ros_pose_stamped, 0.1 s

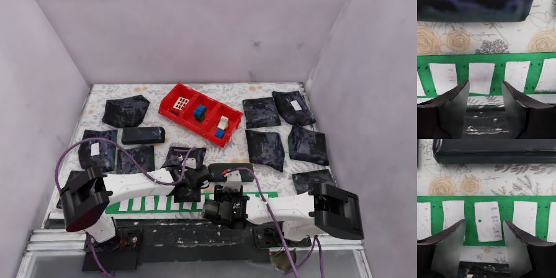R 136 -106 34, 71 4 -70, 0 -100 -5, 48. L 143 34 33, 29 -4 -96, 0 -100 4, 44. Camera -126 -34 912, 52 -1 -85, -2 -100 0
right_pose: {position: {x: 0.1364, y: -0.1060, z: 0.0339}, orientation: {x: -0.922, y: 0.008, z: -0.385, w: 0.023}}
right_gripper: {position: 0.0480}
left_pose: {position: {x: 0.1426, y: 0.0337, z: 0.0326}, orientation: {x: 0.989, y: 0.002, z: 0.146, w: 0.019}}
left_gripper: {position: 0.0442}

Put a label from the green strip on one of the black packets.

right_pose: {position: {x: 0.1364, y: -0.1098, z: 0.0234}, orientation: {x: -0.925, y: -0.001, z: -0.381, w: 0.001}}
right_gripper: {position: 0.0475}
left_pose: {position: {x: 0.1410, y: 0.0381, z: 0.0201}, orientation: {x: 0.991, y: -0.001, z: 0.134, w: -0.001}}
left_gripper: {position: 0.0441}
